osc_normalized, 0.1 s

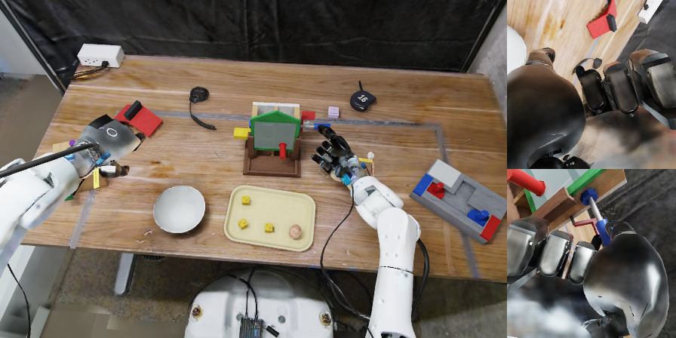R 636 -140 137, 80 52 29, -34 1 94, 13, tips 7 -146 239, 6 -168 240, 13 -139 144, 30 -147 140, 45 -146 122. L 453 317 239, 29 21 -93, 95 -19 26, 35, tips -41 136 239, -41 180 239, -17 145 149, 0 151 138, 18 158 128. Camera 38 19 900, 52 2 -86, 4 -100 0

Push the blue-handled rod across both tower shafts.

[0.000, 0.019, 0.000, 0.000, 0.000, 0.000, 1.00, 0.000, 0.000, 0.000, 0.000, 0.000, 0.000, 0.000, 0.000, 0.000, 0.000, 0.000, 0.000, 0.000, 0.000, 0.000, 0.000, 0.000, 0.000, 0.000, 0.000, 0.000, 0.21, 0.000, 0.000, 0.000, 0.000, 0.000, 0.000, 0.000, 0.000, 0.000, 0.000, 0.000, 0.000, 0.000, 0.000, 0.000]
